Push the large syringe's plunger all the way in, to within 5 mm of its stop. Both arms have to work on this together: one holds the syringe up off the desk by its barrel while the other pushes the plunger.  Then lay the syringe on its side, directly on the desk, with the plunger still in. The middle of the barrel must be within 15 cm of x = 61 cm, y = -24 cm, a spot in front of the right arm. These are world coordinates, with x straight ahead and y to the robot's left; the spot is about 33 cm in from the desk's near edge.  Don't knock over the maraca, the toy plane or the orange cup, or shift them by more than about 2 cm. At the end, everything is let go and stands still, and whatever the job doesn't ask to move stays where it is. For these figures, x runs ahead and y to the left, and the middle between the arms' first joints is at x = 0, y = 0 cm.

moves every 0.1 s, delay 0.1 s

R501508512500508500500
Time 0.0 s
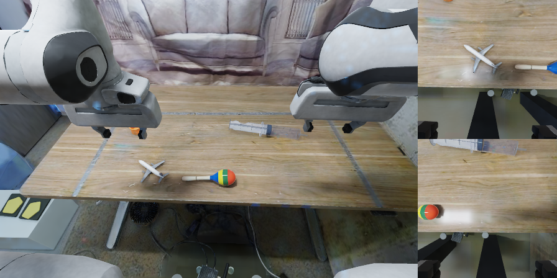C547 R568582333498600502600503496078e566499217 L446588335501600497600499494078e440499222

R502517524500516500500
R503526534499523500500
R502533541497525501500
R501535545496526501500
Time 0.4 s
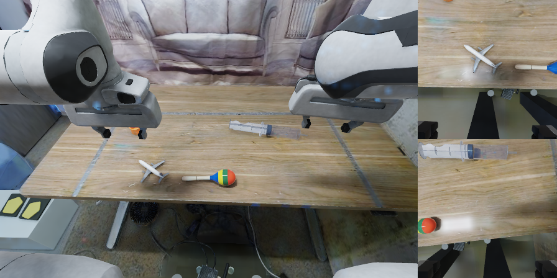C547 R569586339499600505598502478078e566497224 L446588335501600497600499494078e440499222

R500535547496527502500
R499535548497528502500
R499534547497528503500
R499534546497528503500
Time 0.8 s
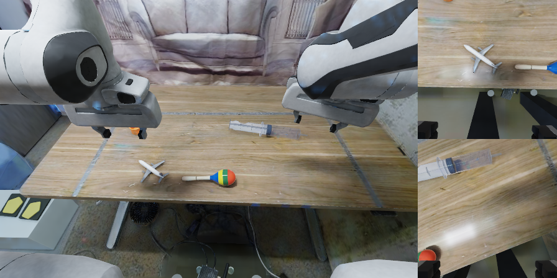C547 R571595351500600504588502453078e565493241 L446588335501600497600499494078e440499222

R500533546498528503500
R500533546498528502500
R500533546498527502500
R500534545498527502500
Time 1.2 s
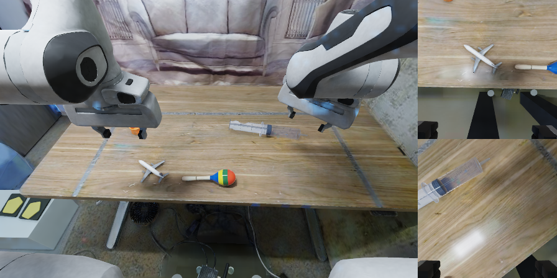C547 R571603363500600503571503430078e566493259 L446588335501600497600499494078e440499222

R501534546498527501500
R502535546498527501500
R503535546498527500500
R504535546498526499500
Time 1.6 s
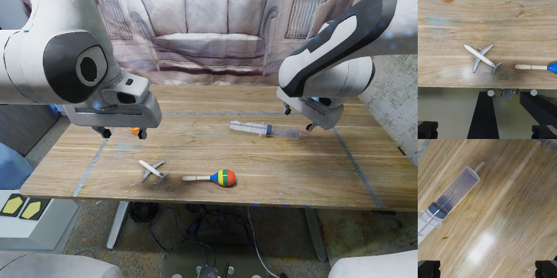C547 R571611375498600503549503413078e568496274 L446588335501600497600499494078e440499222

R504535546498526499500
R505535546498526499500
R505535546498526499500
R505527535498518498500
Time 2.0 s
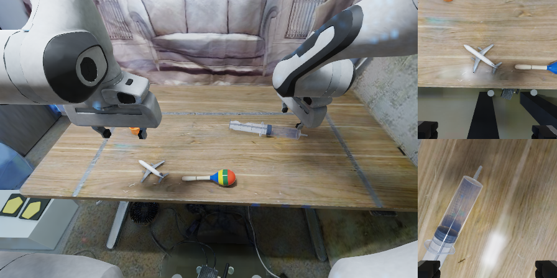C547 R572619387498600502523502403078e570502288 L446588335501600497600499494078e440499222

R504526532498517498500
R502523529499516498500
R502521528499516498500
R501517521499511498500
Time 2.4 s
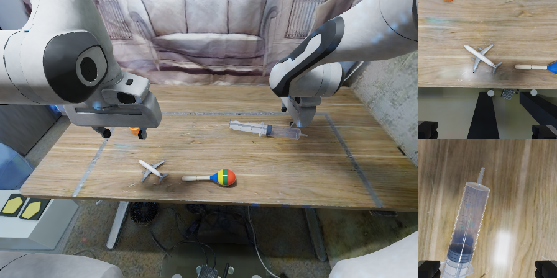C547 R573625395498600501506502400078e571507297 L446588335501600497600499494078e440499222

R501516519499509498500
R501515517499508498500
R501513516499508498500
R501513514499508498500
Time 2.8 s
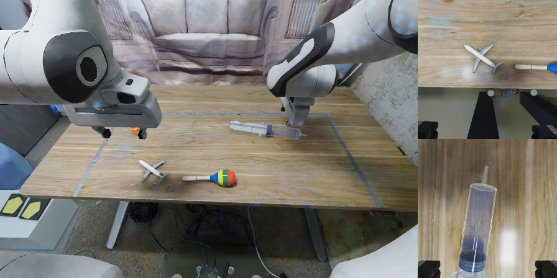C547 R574628399498600502497502400078e571510301 L446588335501600497600499494078e440499222

R501512513498507498500
R501512512498506498500
R501512511498506499500
R500512511498506499500
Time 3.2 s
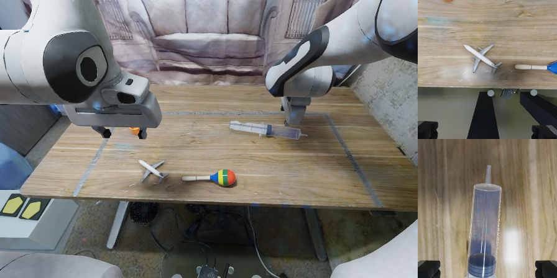C547 R574630402499600502491502400078e570513304 L446588335501600497600499494078e440499222

R500510508498505499500
R499508506498503499500
R499506503
R499505502
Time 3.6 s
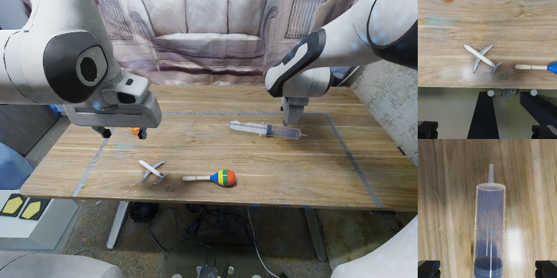C547 R574632404499600502488502401078e570514306 L446588335501600497600499494078e440499222

R499504501
R499504501
R499504501
R499504502
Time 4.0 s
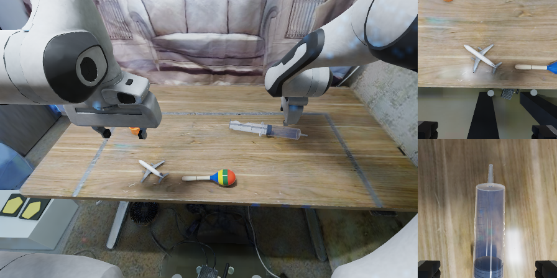C547 R574632404500600501487501401078e570514306 L446588335501600497600499494078e440499222

R500503501
hold
hold
hold
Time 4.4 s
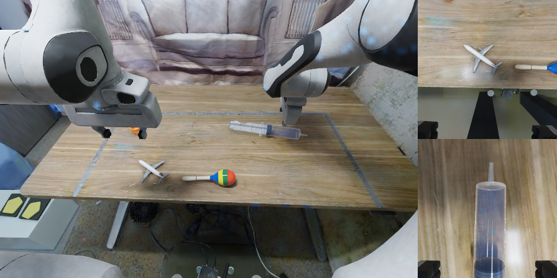C547 R574633404500600500487500401078e570516307 L446588335501600497600499494078e440499222

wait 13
R500514499
R500528498500502500500
R500540498
R501539499
R501539500
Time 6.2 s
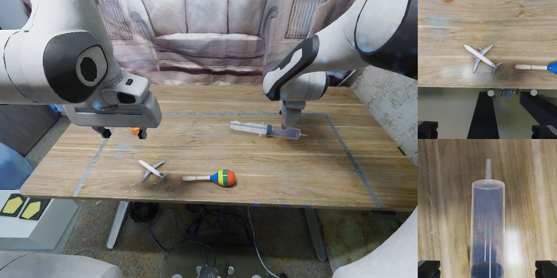C547 R574639403500600499486499401078e570518309 L446588335501600497600499494078e440499222

R501534502
R501529503
R501525504
R501522504
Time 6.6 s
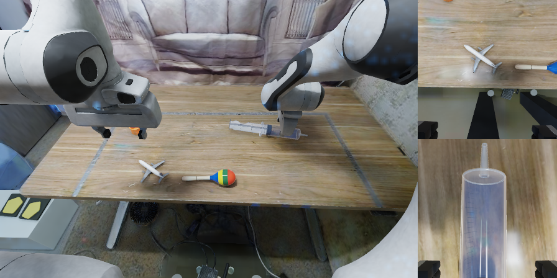C547 R574647402500600498485498401078e570521312 L446588335501600497600499494078e440499222

R501519505
R501518506
R501517506
R501517506
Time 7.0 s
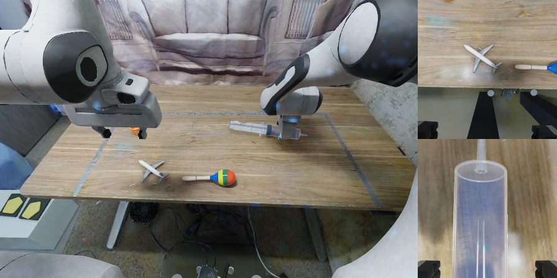C547 R574650402500600498485498401078e570523314 L446588335501600497600499494078e440499222

R501517507
R501514507
R501512507
R501509507
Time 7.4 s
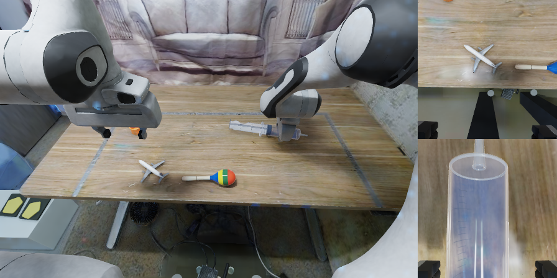C547 R574653401500600498485498401078e570524315 L446588335501600497600499494078e440499222

R501508507
R501508507
R501508507
R500507506
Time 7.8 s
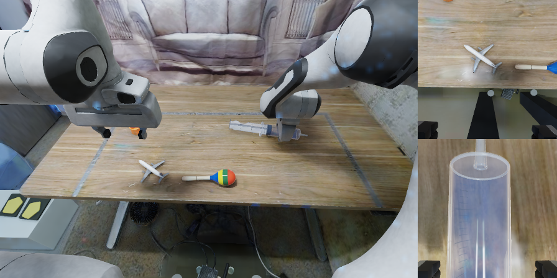C547 R575653402500600499485499401078e570525315 L446588335501600497600499494078e440499222

R500506505
R499503503
hold
hold
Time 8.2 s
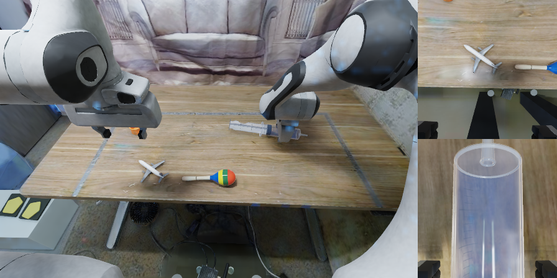C547 R575655403500600500485500401078e570526317 L446588335501600497600499494078e440499222

R499498499
R500498499
R500498498
R501498498
R500498498
R500498498
R500498498
R500498498
R500498498
R500498498
R500498498
R500498498
R500499498
R500499498
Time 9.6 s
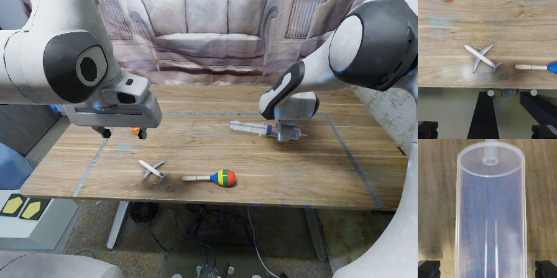C547 R575655404500600500485500401078e570526317 L446588335501600497600499494078e440499222

R500500497
R500500497
R500500498
hold
hold
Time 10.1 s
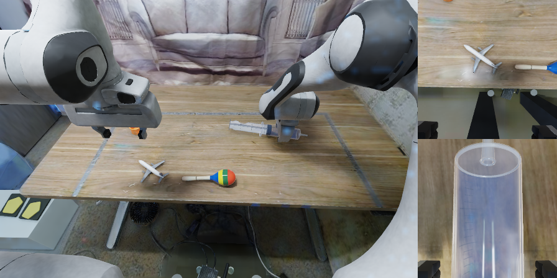C547 R575655403500600500485500401078e570526316 L446588335501600497600499494078e440499222

hold
R500500500500500500460
R500500500500500500460
R500500500500500500460
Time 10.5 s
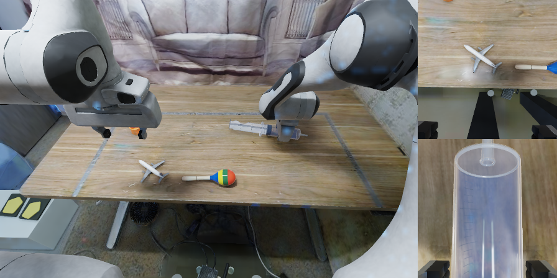C547 R575655403500600500485500401047e570526316 L446588335501600497600499494078e440499222

R500500500500500500460
R500500500500500500460
R500500500500500500460
R500492500 L507506512502507498460
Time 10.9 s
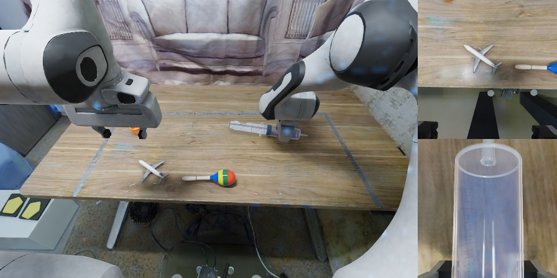C547 R575655403500600500485500401047e570526316 L446588335501600497600499494078e440498223

R500484500 L513512525505514495460
R500483500 L514513525504514495460
R500478500 L518519530504516493461
R500475499 L520521535504519492483
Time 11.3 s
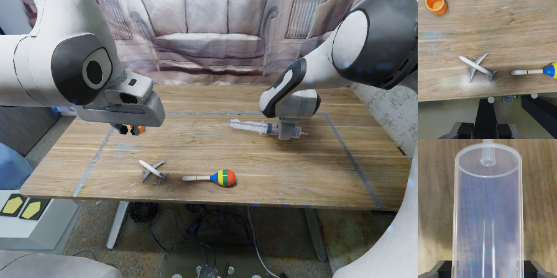C547 R575651404500600500485500401047e570524315 L449589340503600503598497482000e439497227

R500480499 L517517530503516493500
R500478498 L518518534503517493500
R499477498 L520519538504519492500
R499482498 L516516532503515493500
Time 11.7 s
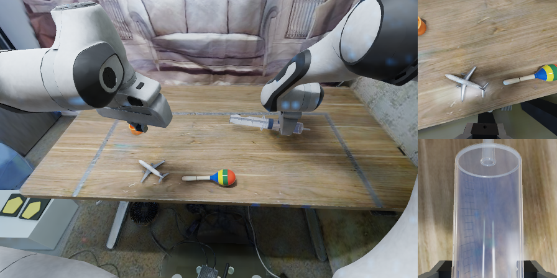C547 R575645404500600500485500401047e569521312 L454594349511599508593493465000e437494237

R497480498500497500490 L517519535504517493500
R495478498500496500490 L519520538505519493500
R495483499500495500490 L516516532504515494500
R492481498500494500490 L517519534504516494500
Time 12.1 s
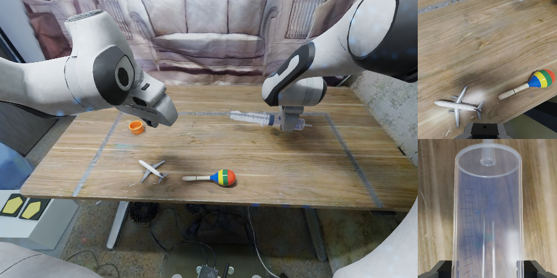C547 R574639403500600500486500401047e569518309 L459598358519598511585489449000e437493248

R489481498500493500490 L519520538505518494500
R490485498499493500490 L515517532504515495500
R486484498500493500490 L516519536505517495500
R484484497500492500490 L518521539506519494500
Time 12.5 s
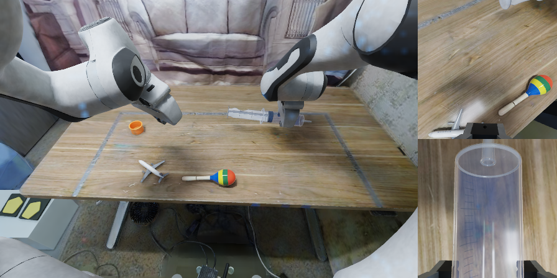C547 R571634403500600500490500401047e568515307 L464602365526596512575487435000e439493259

R486488498500493500490 L515517533505515495500
R484488497500493499490 L516520536505516496500
R481488497500492499490 L518521539506518495500
R485491498500493499490 L515517533505515496500
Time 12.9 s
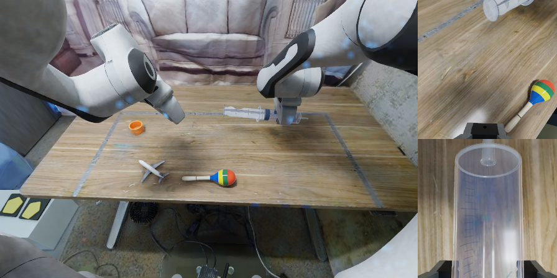C547 R566631402499600500494500400047e567513305 L469605374534593513562488422000e443494270

R483490497500492499490 L516520536506517495500
R482490497500491499490 L518521539506519494500
R486492498500492499490 L516517532504516495500
R484491498500492499490 L520520534504517494500
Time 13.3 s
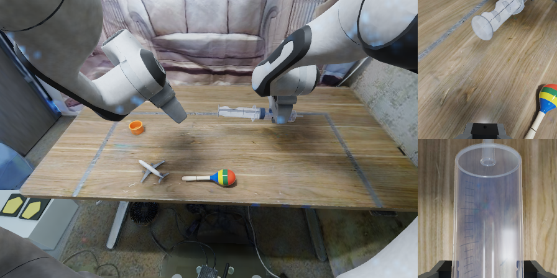C547 R560629402499600500499500400047e565512303 L473610383541590512547491412000e448497280

R482490497500492498490 L524521536505519493500
R486492498500493498490 L520518529505516494500
R491494499500494498490 L523519527505516494500
R498496500500495498490 L524518523504515494500
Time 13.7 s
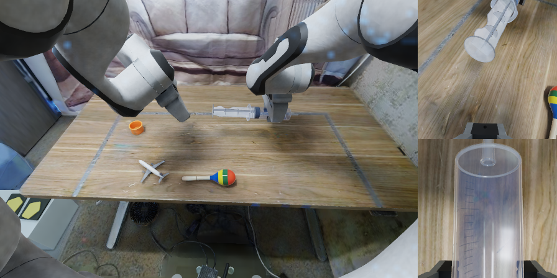C547 R555627401498600500503500400047e564511302 L479614391547588510532494405000e452501290

R502498500500496498490 L525517521504515493500
R503498500500496498490 L519513516503511495500
R503498501500496498490 L517512513503510495500
R503498501500497498490 L515510510503509495500
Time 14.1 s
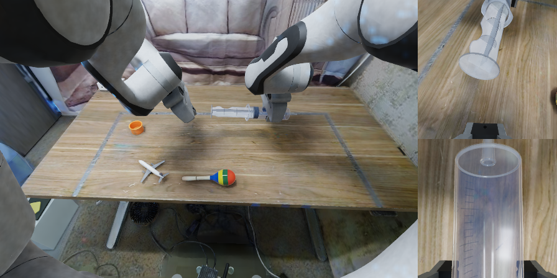C547 R555627401499600500504500400047e564511302 L485618394551586507520496402000e454505295

R502498501 L515508508503508495500
R502499501 L514508507502507495500
L513507506502506496500e495508513
L512507506501506496500e494508513
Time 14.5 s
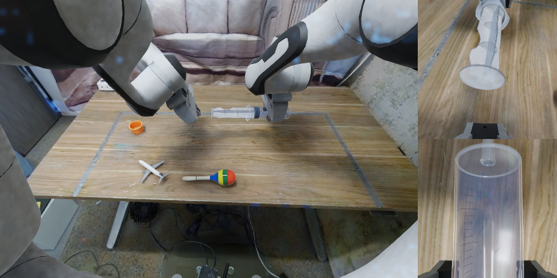C547 R556626401500600500506500400047e564511302 L489619395554584505513498401000e455506298

L510507506501506496500
L508508507502506497500
L506508506502505498500
L505507505501504498500
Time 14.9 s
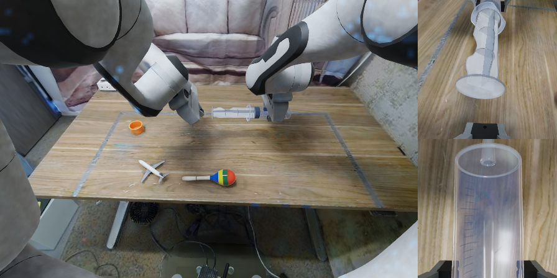C547 R556626401500600500506500400047e564511302 L492620396556583504508500400000e454507300

L503506504500503498500
L502505504
L501504503
L501504503
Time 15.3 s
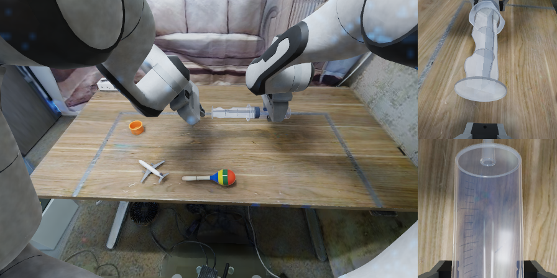C547 R556626401500600500506500400047e564511302 L492620396556583504507500400000e454508301

L501503503
L501503502
L501501501
hold
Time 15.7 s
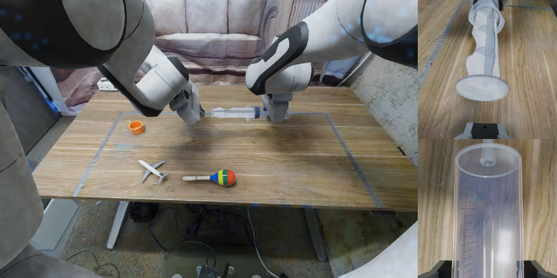C547 R556626401500600500506500400047e564511302 L492622397557582503505500400000e454509302

hold
hold
hold
hold
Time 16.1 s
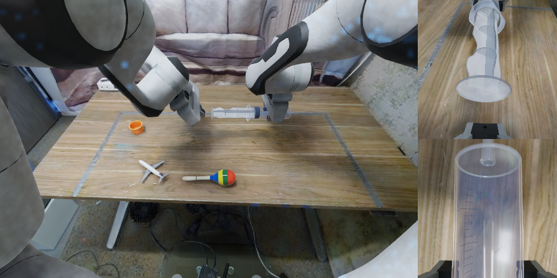C547 R556626401500600500506500400047e564511302 L493621397558582503505500400000e454509302

L514500501
L528500502
L541502504
L549504505
L538506506500497502500
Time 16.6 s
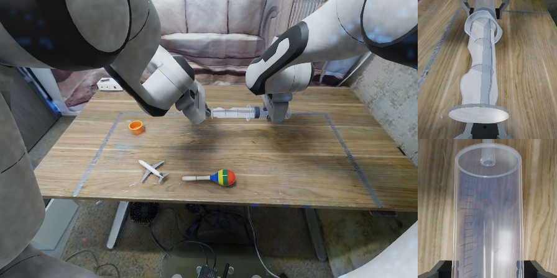C547 R556626401500600500506500400047e564511302 L501621397559581502503500400000e455510302

L540507506500497502500e509510510
R498500501 L542507506500497502500e509511511
R497500501 L534507506499497502500
R497500501 L535507506499498503500
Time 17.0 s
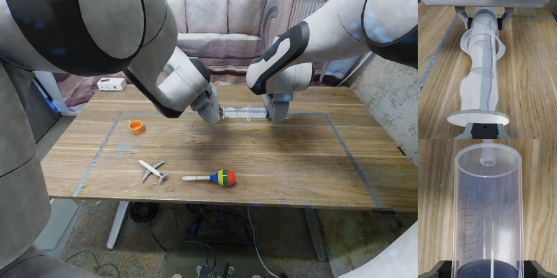C547 R557626401500600500506500400047e564511302 L513621398560580503504501400000e458512304

R497500501 L533507506499498503500
R497500501 L532507506499498504500
R497501500 L525506505500498504500
R497501500 L523507504500498504500
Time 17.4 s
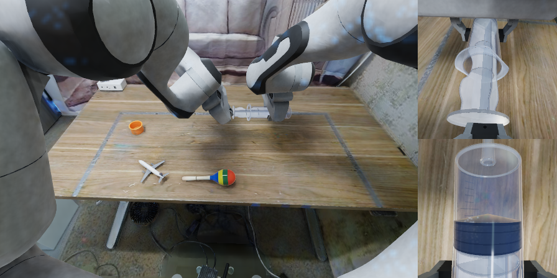C547 R556626401500600500506500400047e564511302 L521622398560580502504499400000e460514306

R498501500 L520506504500499504500e505509508
L519506505500498504500e504508508
L516505505500498504500
L514505505500498503500
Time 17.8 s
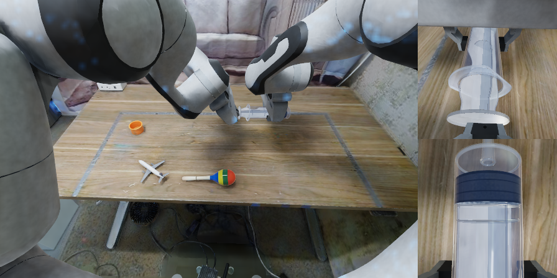C547 R556626401500600500506500400047e564511302 L526622398560580502504500400000e462515307

L512505504500498503500
L512505504500498503500
L513505504500499504500
L513505504500499504500
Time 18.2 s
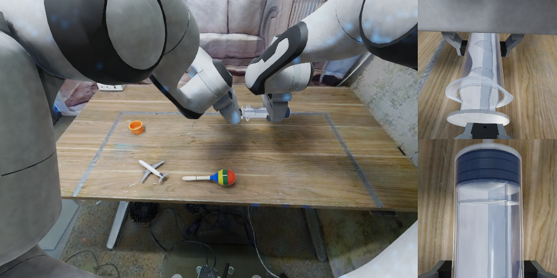C547 R556626401500600500506500400047e564511302 L528622399560580502505499400000e462516308

L513505504500499503500
L512504503500498503500
L511504503500498503500
R498500499 L511504502500498503500
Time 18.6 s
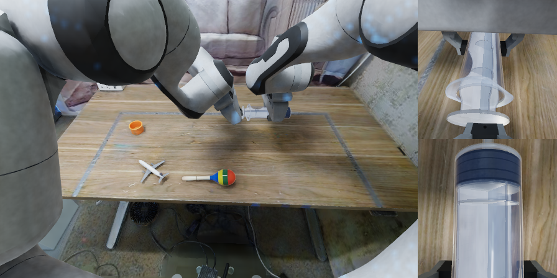C547 R556626401500600500505500400047e564511302 L529623399559580502505499400000e462517308

R498500499 L511504502501499503500
R498500499 L511504502501499503500
R498500499 L511504502501499503500
R498500499 L511504502501499503500
R506510500 L497498502501499503500
R514520500 L483493501501499503500
R519527500 L474489500501499503500
R525536501 L462484498501499503500
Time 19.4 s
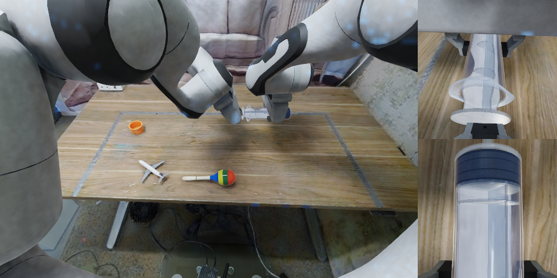C547 R557629401500600499505499400047e564512304 L527622400560580503506499400000e461516308

R529540502 L454480493500500503500
R530538502 L453480488500501503500
R525537502 L453479485500501504500
R520534503 L457481484500501504500
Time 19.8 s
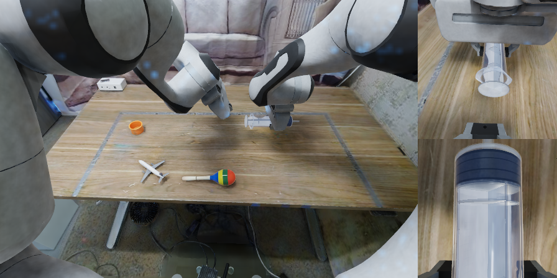C547 R562640401500600499505499400047e566517308 L515617402560580504507500400000e457513306

R516530504 L462484484500502504500e482480479
R514526504 L468487484500502504500e483483482
R513519504 L475491485500502504500
R513516504 L484495486499502504500
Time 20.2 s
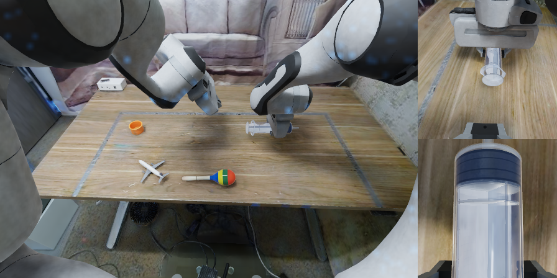C547 R563648401500600499505499400047e566521312 L506613401560580504507500400000e453510303

R512514504 L491497486499502504500
R512513503 L495499487500502504500
R512512503 L496499488500501504500
R512512503 L495499488500501504500
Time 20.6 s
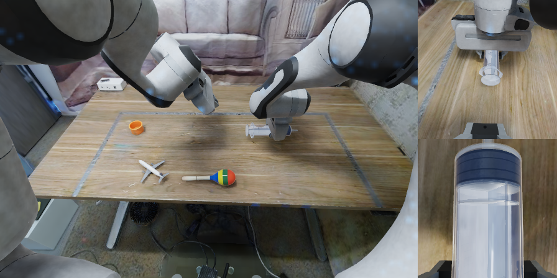C547 R563651401500600499505499400047e566523314 L505613401560580504507500400000e451509302

R512512503 L495499489500501504500
R512510503 L495498491500500504500
R512509503 L496498494
R512509502 L498498497
